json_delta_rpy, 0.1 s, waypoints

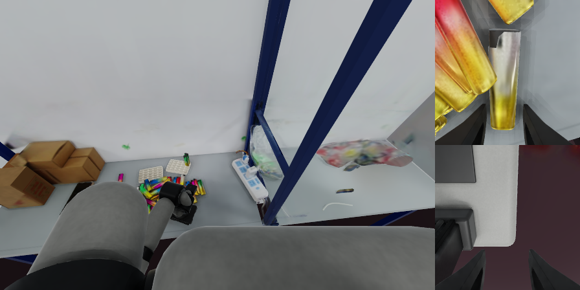R 67 -198 -167, -1 0 -100, 1 -100 0, 38. L 325 197 13, 7 -2 -100, -30 -95 0, 31. Base. Camera 64 62 717, 70 1 -72, 0 -100 0

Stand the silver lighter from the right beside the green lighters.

{"right": {"position": {"x": -0.3, "y": 0.0, "z": 0.0}, "rotation": {"roll": -0.1, "pitch": 0.6, "yaw": 0.1}, "grip": 0.42}, "left": {"position": {"x": 0.2, "y": 0.0, "z": 0.1}, "rotation": {"roll": -0.3, "pitch": -0.5, "yaw": 0.0}, "grip": 0.28}, "base": {"forward": -0.3, "left": 0.0, "turn_left": -0.1}}
